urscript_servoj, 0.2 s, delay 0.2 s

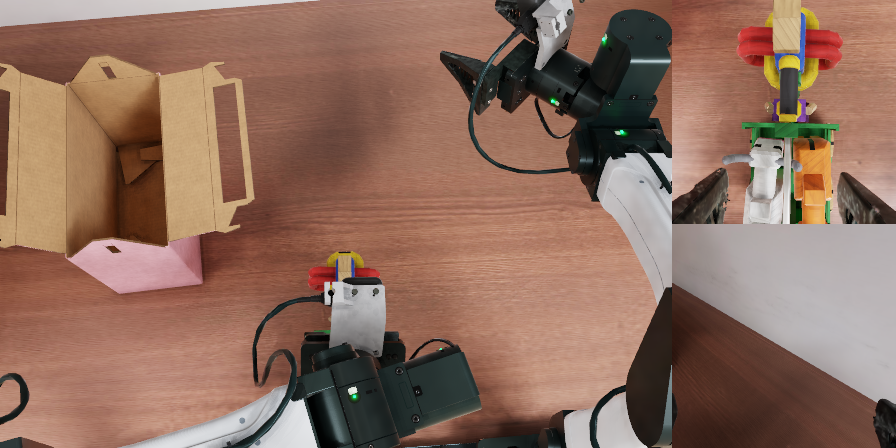R joints -6 96 64 17 -47 -10, 480 -167 283, 72 66 -19, 67 -74 -2, 96. L joints -76 83 72 -72 -29 -71, 144 10 201, 48 2 -88, -5 -100 -5, 49. Camera 38 20 909, 33 -1 -94, -7 -100 -1
servoj([-0.1061, 1.6721, 1.1192, 0.2900, -0.8147, -0.1736]) # right
rq_move(1) # right
servoj([-1.3279, 1.4509, 1.2481, -1.2524, -0.5023, -1.2329]) # left
rq_move(126) # left

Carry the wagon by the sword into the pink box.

servoj([-1.3263, 1.4278, 1.1757, -1.1682, -0.5107, -1.2406]) # left
rq_move(193) # left
